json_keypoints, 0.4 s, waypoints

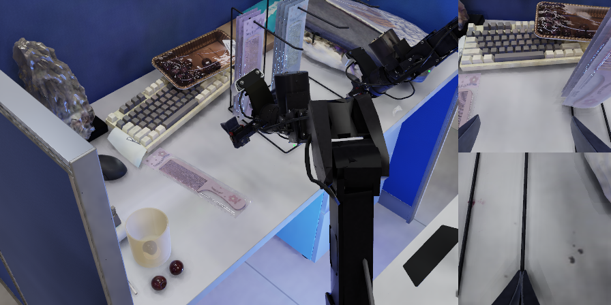R 420 -257 12, 61 10 -78, -5 -98 -17, 4. L 479 80 111, 88 1 -47, 3 -100 4, 87. Camera -135 694 843, 52 -49 -70, -69 -73 0
{"right": {"points": [346.8, -269.7, 106.3, 420.9, -245.4, 14.3, 419.6, -269.1, 10.2]}, "left": {"points": [373.5, 79.1, 166.8, 481.0, 26.6, 112.7, 477.9, 133.3, 108.5]}}

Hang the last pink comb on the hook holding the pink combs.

{"right": {"points": [346.8, -269.7, 106.3, 420.8, -247.7, 14.0, 419.7, -267.3, 10.6]}, "left": {"points": [424.9, 164.0, 178.0, 498.8, 115.4, 80.7, 488.1, 222.6, 78.7]}}
